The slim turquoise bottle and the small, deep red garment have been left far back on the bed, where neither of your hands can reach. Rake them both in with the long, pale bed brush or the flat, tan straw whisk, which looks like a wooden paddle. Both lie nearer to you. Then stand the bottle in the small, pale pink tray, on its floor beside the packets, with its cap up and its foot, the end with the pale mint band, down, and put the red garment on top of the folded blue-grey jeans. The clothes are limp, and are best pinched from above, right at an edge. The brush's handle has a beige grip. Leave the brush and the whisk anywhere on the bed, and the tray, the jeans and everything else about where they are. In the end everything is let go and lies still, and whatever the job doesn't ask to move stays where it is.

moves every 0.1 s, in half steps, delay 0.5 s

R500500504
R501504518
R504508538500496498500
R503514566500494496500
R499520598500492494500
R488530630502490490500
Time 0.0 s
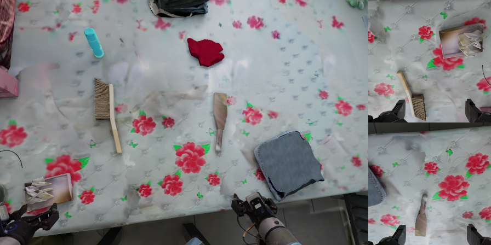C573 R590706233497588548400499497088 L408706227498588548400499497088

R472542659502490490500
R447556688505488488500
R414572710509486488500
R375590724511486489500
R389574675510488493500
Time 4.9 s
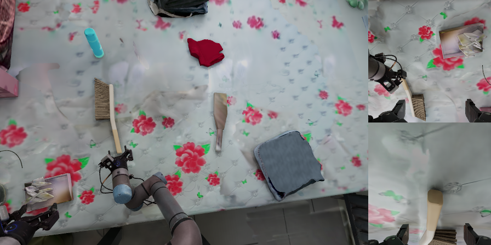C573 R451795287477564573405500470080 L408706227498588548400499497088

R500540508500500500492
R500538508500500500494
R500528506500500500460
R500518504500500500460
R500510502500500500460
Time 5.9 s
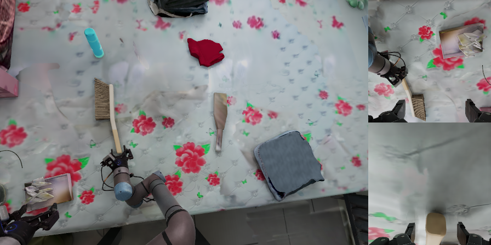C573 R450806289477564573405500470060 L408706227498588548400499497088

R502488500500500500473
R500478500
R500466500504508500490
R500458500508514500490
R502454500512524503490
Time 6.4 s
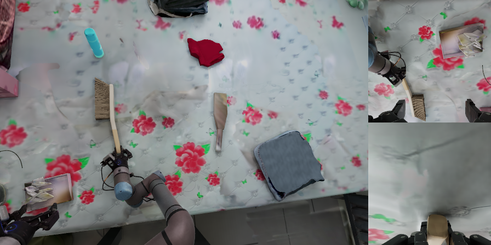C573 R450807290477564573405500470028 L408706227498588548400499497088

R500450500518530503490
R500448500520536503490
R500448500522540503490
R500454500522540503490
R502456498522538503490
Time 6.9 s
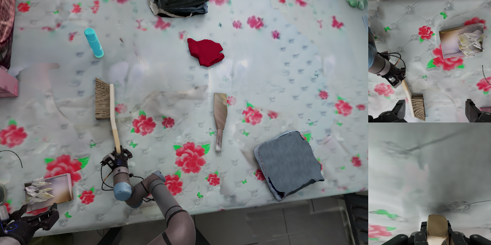C573 R451804290479564574404501472028 L408706227498588548400499497088

R500468498518528503490
R500478498512520503490
R500488498508512502490
R498494498504506502490
hold
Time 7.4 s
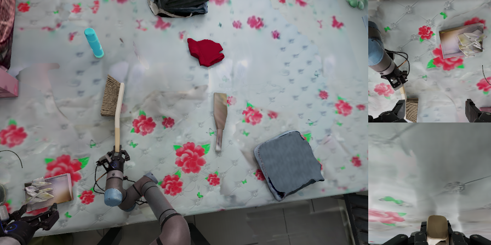C573 R451797290493556583400501490028 L408706227498588548400499497088

hold
hold
hold
hold
hold
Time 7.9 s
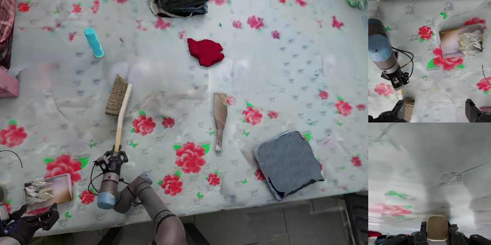C573 R451794290501550586400500501028 L408706227498588548400499497088

hold
hold
R500502510
R496504540498496500490
R492508586498494502490
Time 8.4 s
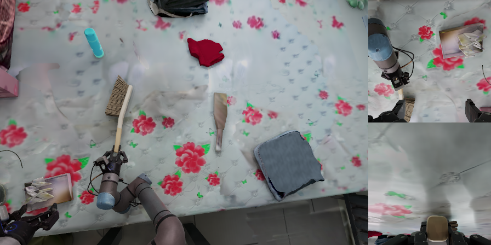C573 R451793290501550587400500501028 L408706227498588548400499497088

R491512642498490502490
R496514696500486504490
R508514745502482506490
R512512701502486504490
R529508726504484504490
R550504745506482504490
R546502699506486502490
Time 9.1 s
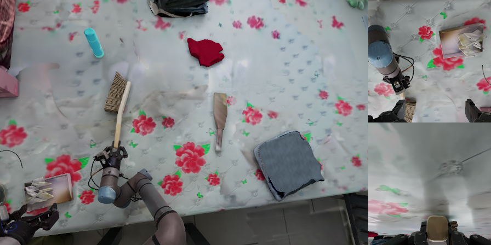C573 R450794299498550586400499499028 L408706227498588548400499497088

R569496720508482502490
R593490731512480503490
R581490684510484500490
R605486693512482501490
R621482686514482499490
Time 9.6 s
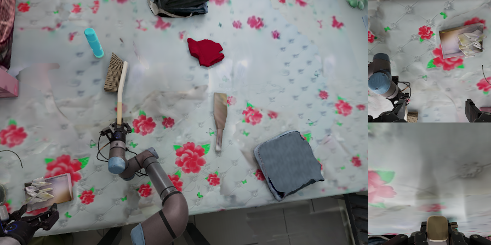C573 R452796333489549587401496490028 L408706227498588548400499497088

R635480685516482497490
R640478669518482497490
R629478641516484497490
R603484601512488497490
R569488563508492498490
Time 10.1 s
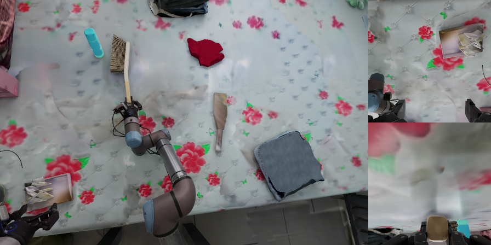C573 R463794364481544588402496481028 L408706227498588548400499497088

R542494536504496498490
R523498519
R512500509
R508500504
R504502502
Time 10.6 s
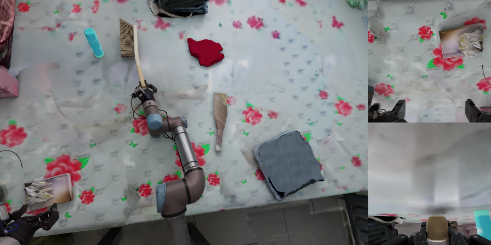C573 R482791387474537589404499472028 L408706227498588548400499497088

hold
hold
hold
hold
hold
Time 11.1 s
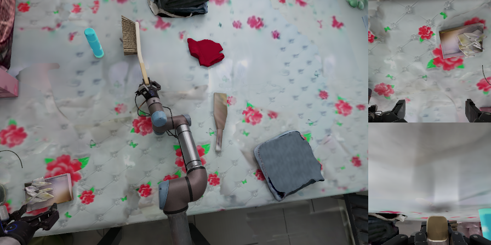C573 R485791390473536589404500471028 L408706227498588548400499497088

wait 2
R500502500496488498490
R500506500492478496490
R500510498486464493490
R500508498484456491490
R500508498482450491490
R500512498481448489490
R500516498479456489490
R500522498477464487490
R500534498477476485490
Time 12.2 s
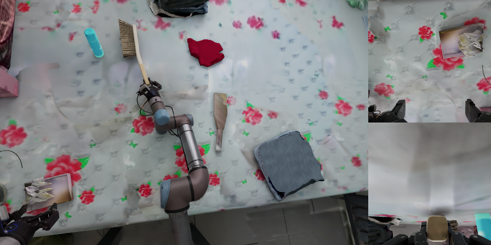C573 R485793391466540585407501463028 L408706227498588548400499497088

R500546496475484485490
R500550496475488483490
R500546496477492485490
R496540496481494487490
R492532494485496489490
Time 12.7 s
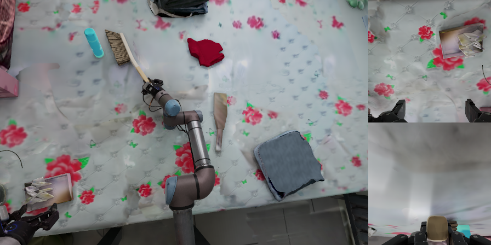C573 R485795390451551571418501442028 L408706227498588548400499497088

R482522491490496492490
R475514489494496496490
R469510486
R465506486500496500490
R463504484
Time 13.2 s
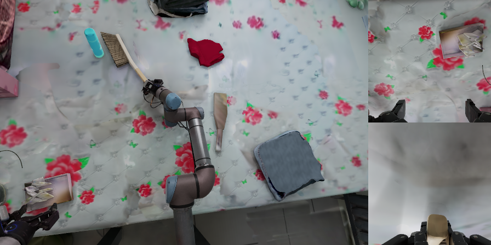C573 R486802390451563561422500437028 L408706227498588548400499497088

R461502484502496500490
R459502484502494500490
R455500482
R453498482500494500490
R455498482500494500490
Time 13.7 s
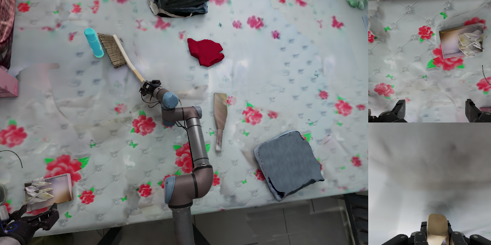C573 R482804389452566558423500436028 L408706227498588548400499497088

R455498482
R457498482500494500490
R457500482
R457500480
R457500480500494500490
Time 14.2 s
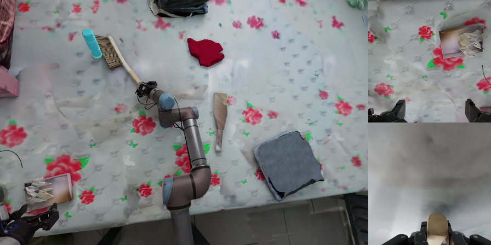C573 R477804386450565557425500434028 L408706227498588548400499497088

R455500480
R455498480
R455498480500494502490
R455498480
R457498480
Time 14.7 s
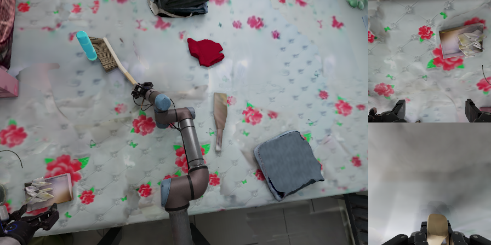C573 R470804384449565556426500432028 L408706227498588548400499497088

R455498478500494500490
R453498478
R453500478500494500490
R457500480500494500490
R457498480
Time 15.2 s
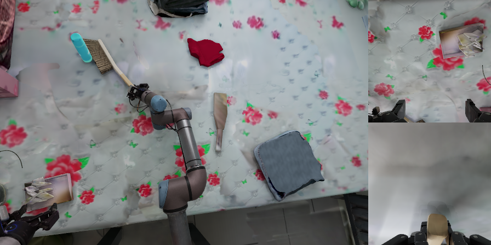C573 R464804381448565555428500431028 L408706227498588548400499497088

R457500480500494500490
R457500478
R457500476
R457500476500494500490
R457500476
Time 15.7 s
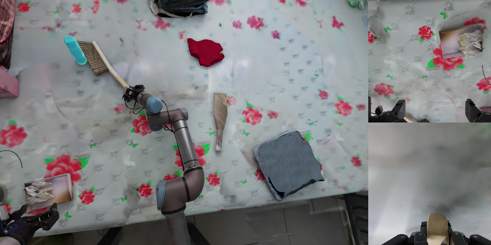C573 R458804378446565553430500429028 L408706227498588548400499497088

R457496478
R457496478500494500490
R457494478
R457494476
R457498476500494500490
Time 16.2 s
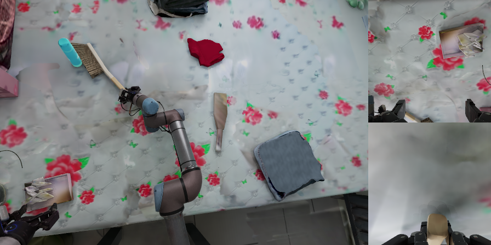C573 R452805375445565552431500427028 L408706227498588548400499497088

R457498476
R457498476
R457498476500494500490
R459498476
R459498474
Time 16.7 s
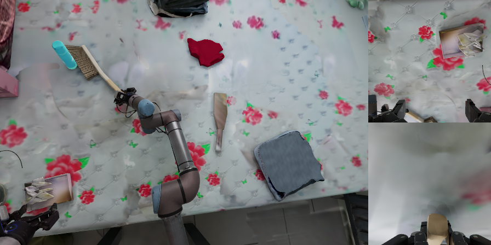C573 R446804372444566551433500426028 L408706227498588548400499497088

R459498474500494500490
R459500474
R459496474500494502490
R457494474
R457494474502494502490
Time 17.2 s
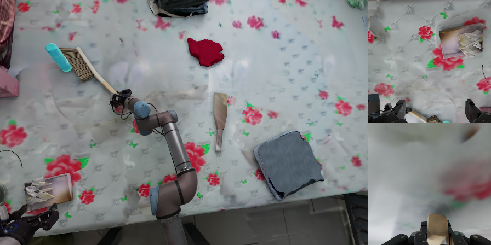C573 R440804369443566549435500424028 L408706227498588548400499497088

R457494474
R457494474502494500490
R459494474
R459494474
R459494474500496500490
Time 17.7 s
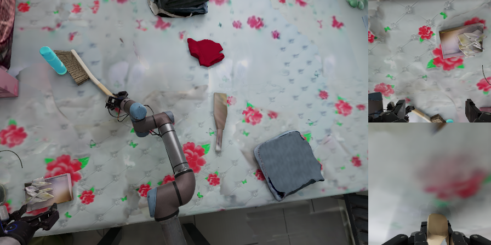C573 R435805365442566548437500423028 L408706227498588548400499497088

R459494474
R459492474500494500490
R459492474
R459492474500494500490
R459494472
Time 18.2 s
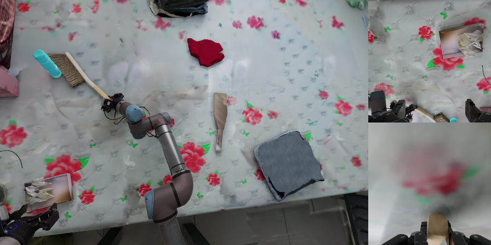C573 R429805361440565547438500421028 L408706227498588548400499497088

R459496472500494500490
R459498470
R459498470
R458498468500494500490
R461498470
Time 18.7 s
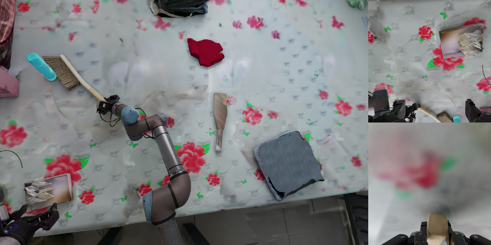C573 R423804358440565545440500420028 L408706227498588548400499497088

R461498472
R463496472500496502490
R463496474500496502490
R465496474
R477492483500504500490
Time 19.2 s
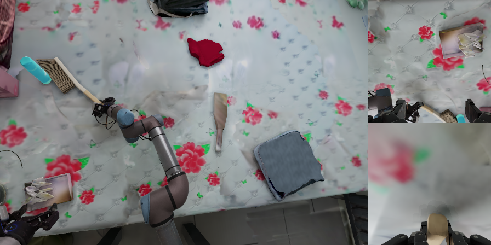C573 R418804353439566544442500419028 L408706227498588548400499497088

R486488491500514500490
R498484500502522502490
R504474506504528502490
R504464508508524508490
R504458506511518513490
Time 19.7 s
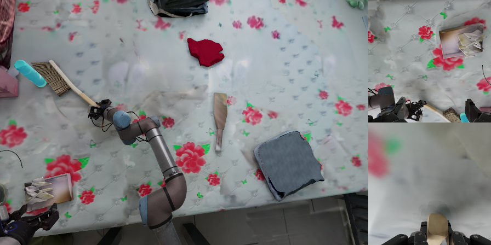C573 R413804350438565543443500418028 L408706227498588548400499497088

R500452504515512517490
R500450502517506519490
R498448502517504519490
R498448502519502521490
R498458502515500517490
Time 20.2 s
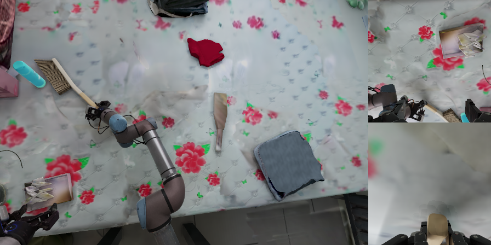C573 R412803349442564549435500424028 L408706227498588548400499497088

R500468502509500510490
R500478500506500506490
R500484500
R500486500
R500488500
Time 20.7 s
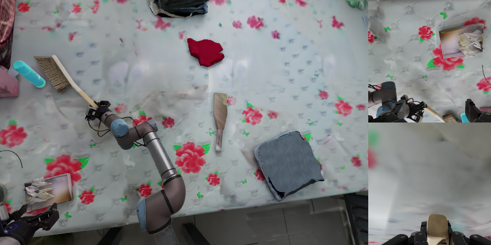C573 R412797350438555557432500426028 L408706227498588548400499497088

R500490500
R500494500
hold
hold
hold
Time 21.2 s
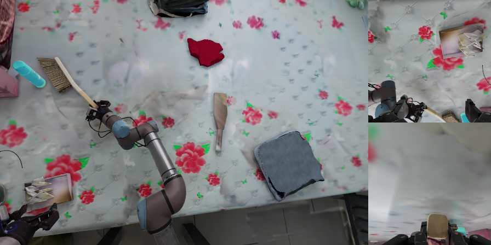C573 R412795350437551558432500426028 L408706227498588548400499497088

hold
hold
R564502547500514500490
R731502650502550500490
R727502647502548500490
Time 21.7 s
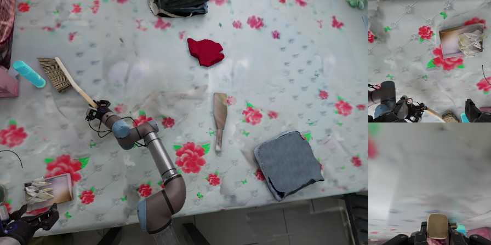C573 R412793350436550558432500426028 L408706227498588548400499497088

R696500626502542500490
R855496684506572502490
R795496647506560502490
R748496618504550500490
R903490648508578502490
R827492612506562502490
R770492587504550502490
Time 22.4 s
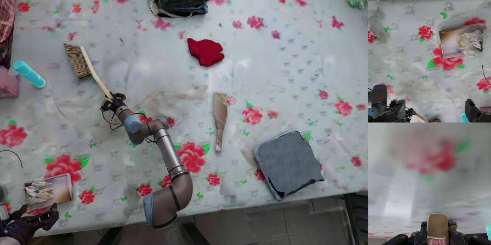C573 R436794366448550569420500439028 L408706227498588548400499497088

R864488588508568502490
R781490560506552502490
R722492543506542502490
R715490533506540502490
R645492519504526502490
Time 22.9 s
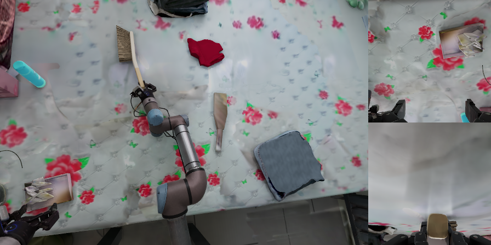C573 R484793387473547584405501469028 L408706227498588548400499497088

R605494513502520500490
R562496507502512500490
R532498504
R516498501
R508498500
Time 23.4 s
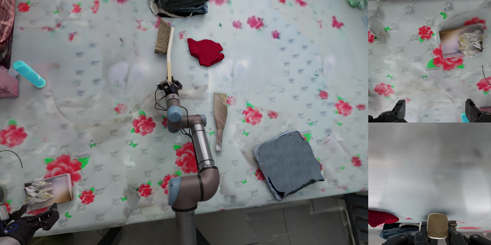C573 R523792396494545589400500494028 L408706227498588548400499497088

hold
hold
hold
hold
hold
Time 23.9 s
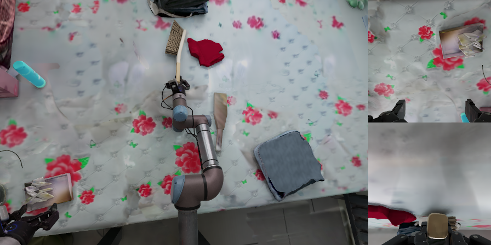C573 R533792397500544590400500500028 L408706227498588548400499497088

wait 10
R500512502492500500490
R500524504486500499490
R500534504478500501490
R500542504474500501490
R500548504472502501490
R502552504472502501490
R502556504470502501490
R502560504470502501490
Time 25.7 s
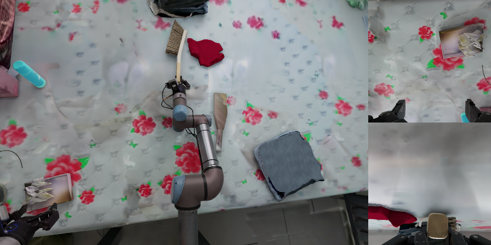C573 R534792398501546589400500501028 L408706227498588548400499497088

R508552504474502501490
R512544503478502501490
R522534501484504501490
R534524502490504500490
R540518500494504500490
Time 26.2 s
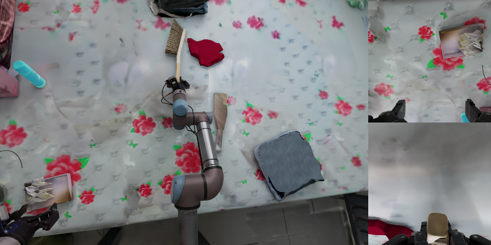C573 R533798399501558582400500501028 L408706227498588548400499497088

R546516500
R548514500498504500490
R548510498
R550504500500504500490
R550500500
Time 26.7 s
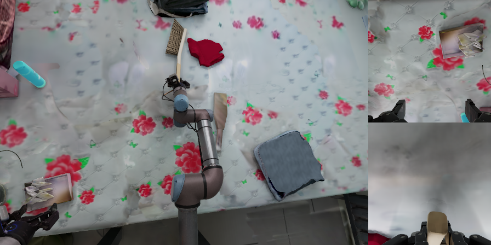C573 R535802399502565576400500502028 L408706227498588548400499497088

R550500500500504500490
R550500500
R548500500500504500490
R548500500
R548500500500506500490
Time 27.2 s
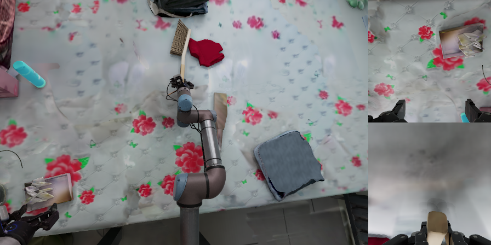C573 R542804399503566575400500504027 L408706227498588548400499497088

R550500500
R550500500
R550500500
R544500502500508500490
R540500504500510500490
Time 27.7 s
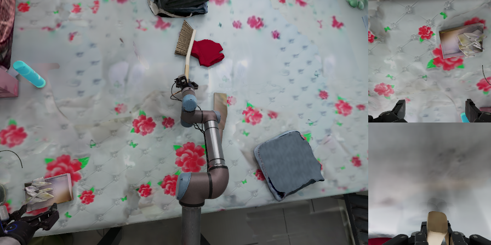C573 R549804399504566575400500505027 L408706227498588548400499497088

R532500508500520500490
R523500511500528500490
R519504515500534500490
R511510515500538500490
R513508513500540500490
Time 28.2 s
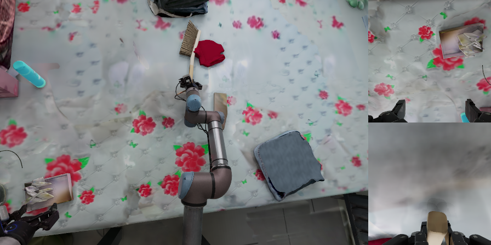C573 R555804399506567574400500508027 L408706227498588548400499497088

R518508509500540500490
R524508501500536500490
R530508495500534500490
R535508490500532500490
R539508486498530500490
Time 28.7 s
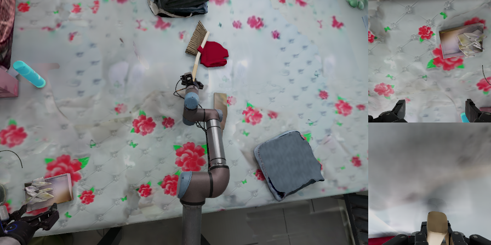C573 R559803401516566573402500522027 L408706227498588548400499497088

R541508482498530500490
R541510480498530500490
R541510478500530500490
R541510476500528500490
R541510476500528500490
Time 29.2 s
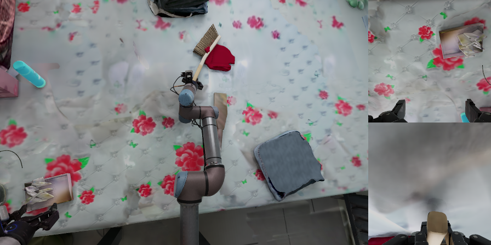C573 R562803402530566569408500539027 L408706227498588548400499497088

R539510474500528500490
R539504474500530500490
R537500474500530500490
R537500472500530500490
R535500472500530500490
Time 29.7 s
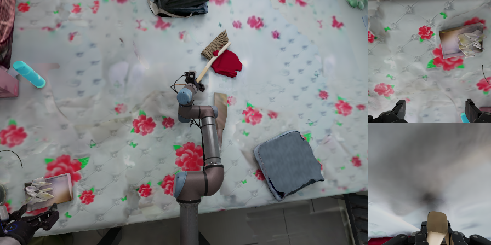C573 R568803399540566564415500553027 L408706227498588548400499497088

R535498472500530500490
R536496470500530500490
R534494470498530500490
R534490470498530502490
R532486470498528502490
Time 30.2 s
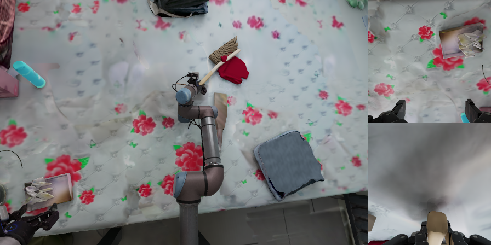C573 R574804395549566557424500565027 L408706227498588548400499497088

R532486468498528504490
R530484467498528504490
R530484465498528504490
R532486466498530504490
R530486465498528502490
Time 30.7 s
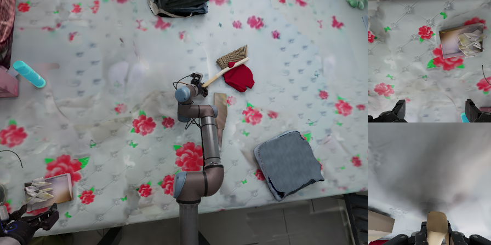C573 R579804390557567548435500576027 L408706227498588548400499497088

R525488473498522502490
R523490473500522502490
R521492475500520500490
R519494477500520500490
R517496475500518500490
